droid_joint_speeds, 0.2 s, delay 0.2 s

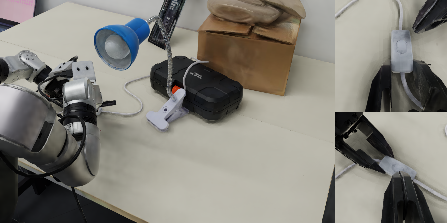R joints -42 -1 24 1 5 62 11, 354 49 45, 57 53 -63, 69 -72 2, 0. L joints -64 25 -30 84 -11 -24 -70, 367 90 14, 17 -80 -58, -98 -21 1, 25. Camera -216 -490 587, 70 38 -60, 48 -88 0

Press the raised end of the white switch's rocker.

[0.00, 0.00, 0.00, 0.00, 0.00, 0.00, 0.00, 1.00, 0.00, 0.00, 0.00, 0.00, 0.00, 0.00, 0.00, 0.82]
